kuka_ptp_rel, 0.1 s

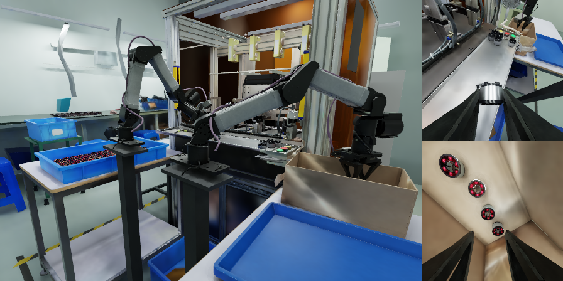R joints -43 157 136 -69 0 -106, 376 -579 105, 0 0 -100, 89 -46 0, 48. L joints -6 103 47 4 52 35, 361 61 220, 30 -82 -49, -89 -42 15, 34. Camera -444 -705 376, 71 67 -21, 69 -73 0

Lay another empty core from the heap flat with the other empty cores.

R: PTP_REL {A1 0.03, A2 0.58, A3 3.92, A4 -3.54, A5 0.04, A6 0.02}
R: GRIP(48.7)
L: PTP_REL {A1 -1.70, A2 0.68, A3 2.76, A4 -3.63, A5 -1.90, A6 3.48}
L: GRIP(0.0)
